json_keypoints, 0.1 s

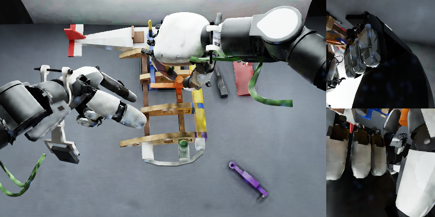R 525 20 137, -41 25 -88, -51 -86 -1, 13, tips 38 91 67, 40 53 73, 25 72 4, 40 72 -9, 54 69 -26. L 460 110 132, 13 -98 -17, 77 20 -61, 88, tips 22 -127 72, 28 -15 77, 17 -69 6, 31 -69 -8, 46 -70 -20. Camera 169 52 745, 44 0 -90, 0 -100 0
{"right": {"points": [573.6, -10.8, 242.5, 533.1, 33.9, 137.5, 516.1, 5.2, 137.2], "thumb": [38.3, 90.8, 67.4], "index": [40.2, 52.6, 73.2], "middle": [25.1, 72.4, 4.1], "ring": [39.5, 72.3, -8.6], "little": [54.5, 68.8, -25.6]}, "left": {"points": [445.1, 227.6, 151.4, 501.7, 121.1, 98.9, 419.1, 99.3, 164.2], "thumb": [21.5, -127.5, 72.4], "index": [28.3, -14.8, 76.6], "middle": [17.4, -68.8, 5.9], "ring": [31.5, -69.0, -7.6], "little": [45.9, -69.7, -20.4]}}

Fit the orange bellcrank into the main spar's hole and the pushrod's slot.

{"right": {"points": [573.6, -10.8, 242.6, 536.8, 40.2, 137.6, 512.3, -1.1, 137.1], "thumb": [38.3, 90.9, 67.4], "index": [40.2, 52.5, 73.3]}, "left": {"points": [445.2, 227.5, 151.6, 503.9, 121.6, 97.5, 417.1, 98.7, 166.0], "thumb": [21.6, -127.1, 72.4], "index": [28.4, -15.3, 76.5]}}
